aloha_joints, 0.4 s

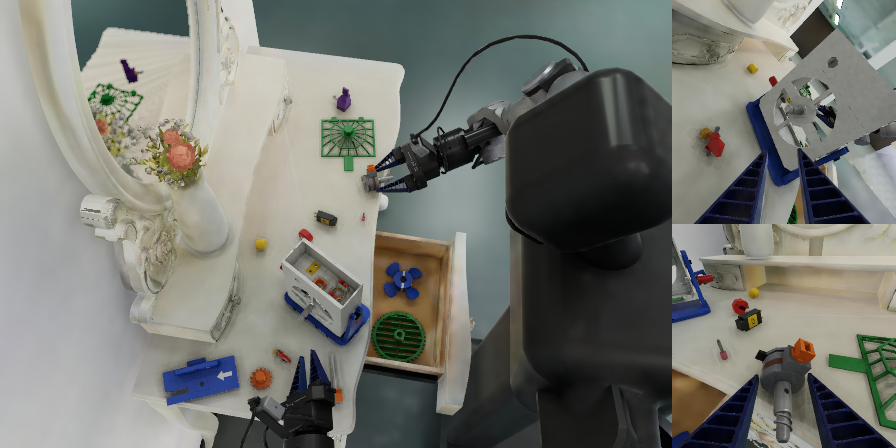R joints 6 -57 40 -55 -25 -62 -66, 290 -415 24, 89 41 -21, 43 -90 2, 51. L joints -50 50 -88 -63 20 -55 10, 377 52 91, 23 -96 -14, -64 -26 73, 31. Camera 280 334 1124, 7 -49 -87, -99 -14 0
[-0.865, 0.877, -1.530, -1.105, 0.349, -0.955, 0.169, 0.30, 0.111, -0.994, 0.695, -0.959, -0.439, -1.079, -1.155, 0.49]

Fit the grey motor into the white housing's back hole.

[-0.865, 0.877, -1.530, -1.105, 0.349, -0.955, 0.169, 0.31, 0.114, -0.984, 0.690, -0.956, -0.443, -1.082, -1.165, 0.00]
